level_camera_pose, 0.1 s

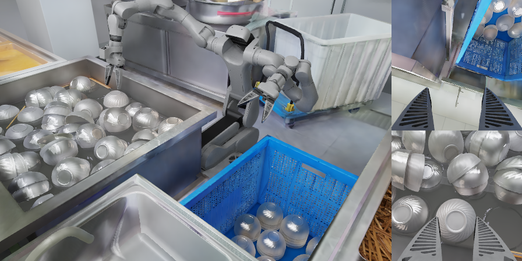R -463 707 1486, -16 96 -24, -84 -1 54, 82. L 246 668 1117, -63 38 -68, 78 29 -56, 119. Camera 1484, 0 56 83, 100 0 0
R384677621484596476416499554082 L562667529437538432578529444119

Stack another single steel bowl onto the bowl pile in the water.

R384676621484596475415500553084
